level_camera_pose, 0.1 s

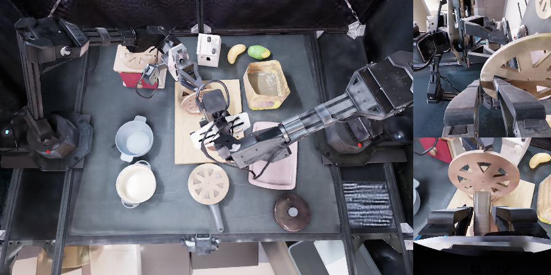R 7 704 291, -27 67 69, 92 -2 38, 24. L -21 673 365, 53 0 -84, 0 100 0, 16. Camera 874, 0 95 32, 100 1 0
R502676323473567569592498538024 L495668341553500416500600500016

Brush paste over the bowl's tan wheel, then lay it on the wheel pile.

R501673323471567569592500539000 L495668341553500415500600500000
